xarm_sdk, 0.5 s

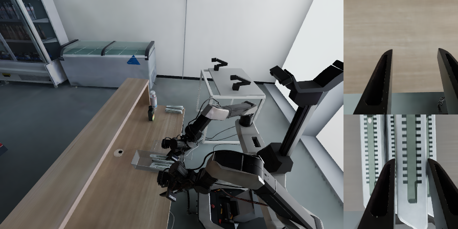R 504 -12 94, 63 -4 -78, -6 -100 -1, 22. L 500 204 136, 71 -4 -70, -6 -100 0, 33. Camera 422 538 864, 8 -78 -62, -99 -11 0
right.set_servo_cartesian([504.4, -12.0, 93.9, -179.6, -39.0, -3.8])
right.set_gripper_position(180)
left.set_servo_cartesian([499.9, 204.4, 135.5, 179.9, -45.4, -3.4])
left.set_gripper_position(265)

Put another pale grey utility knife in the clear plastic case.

right.set_servo_cartesian([503.2, -4.8, 92.0, -179.5, -39.3, -3.8])
right.set_gripper_position(0)
left.set_servo_cartesian([499.8, 204.2, 135.5, 179.9, -45.4, -3.5])
left.set_gripper_position(271)
